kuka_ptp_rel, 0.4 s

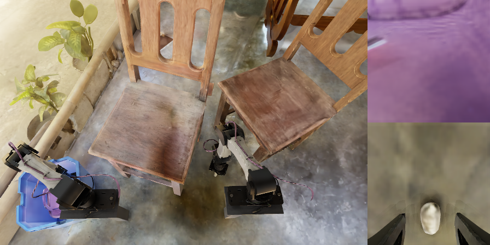R joints 11 208 103 14 0 35, 238 -259 25, -2 1 -100, -40 -92 0, 47. L joints 59 188 87 4 3 -45, 144 537 115, -1 -12 -99, 97 25 -4, 5. Camera -134 -44 1367, 47 -1 -88, -2 -100 0

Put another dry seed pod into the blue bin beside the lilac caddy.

R: PTP_REL {A1 0.00, A2 0.23, A3 0.29, A4 -0.01, A5 0.02, A6 0.02}
R: GRIP(45.6)
L: PTP_REL {A1 -0.08, A2 0.53, A3 0.68, A4 -0.15, A5 0.01, A6 -0.11}
L: GRIP(0.7)
